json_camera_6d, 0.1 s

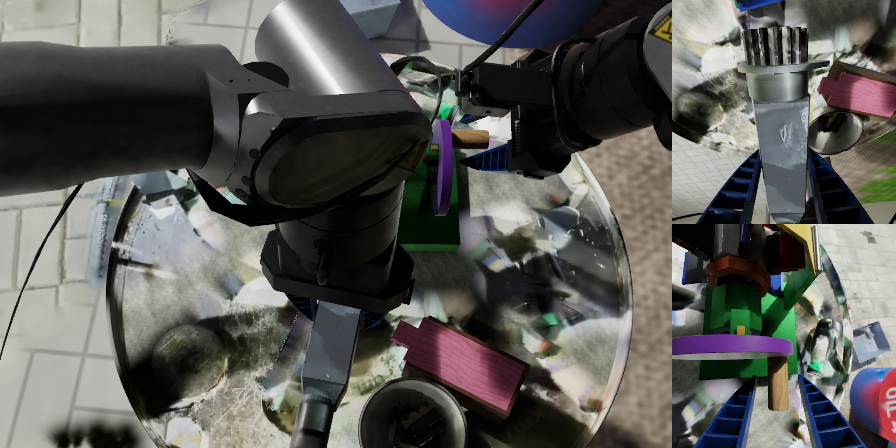R 147 -90 802, -52 16 84, 3 -98 20, 42. L 2 85 674, 0 58 81, 98 16 -11, 41. Camera 797, 0 -41 -91
{"right": {"position": [0.147, -0.090, 0.802], "rotation": [-0.851, -0.130, -0.508, 0.029, -0.979, 0.202], "gripper": 0.042}, "left": {"position": [0.002, 0.085, 0.674], "rotation": [0.197, -0.798, 0.569, 0.980, 0.161, -0.114], "gripper": 0.041}}

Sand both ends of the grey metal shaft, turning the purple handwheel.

{"right": {"position": [0.147, -0.088, 0.803], "rotation": [-0.851, -0.129, -0.509, 0.024, -0.978, 0.209], "gripper": 0.042}, "left": {"position": [-0.010, 0.087, 0.677], "rotation": [0.179, -0.814, 0.552, 0.984, 0.151, -0.096], "gripper": 0.000}}
